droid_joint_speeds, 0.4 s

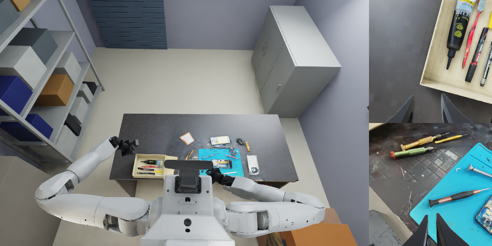R joints -22 -71 74 126 -54 -14 -18, 360 -147 78, 55 53 -65, 69 -72 -1, 9. L joints 51 81 -77 -101 28 20 51, 488 390 130, 11 -40 -91, -97 -25 -1, 29. Camera -118 12 1424, 55 1 -83, 1 -100 0

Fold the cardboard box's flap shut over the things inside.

[0.05, 0.19, 0.02, -0.03, 0.28, 0.05, 0.14, 0.89, 0.00, 0.00, 0.00, 0.00, 0.00, 0.00, 0.00, 0.67]
